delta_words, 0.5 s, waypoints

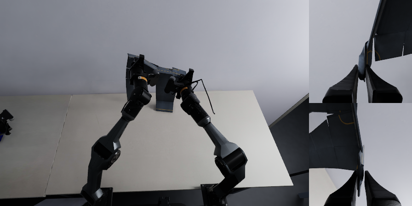R 140 678 611, -4 33 94, 32 -89 32, 12. L -85 582 626, -10 9 99, -36 93 -12, 11. Camera 1079, 0 83 56, 100 0 0

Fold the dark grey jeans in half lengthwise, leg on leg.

R right 23 up 82 away 52 tipaway 7 ccw 4 tipright 16 close 12 L right 6 away 33 tipaway 6 cw 3 tipright 17 close 11
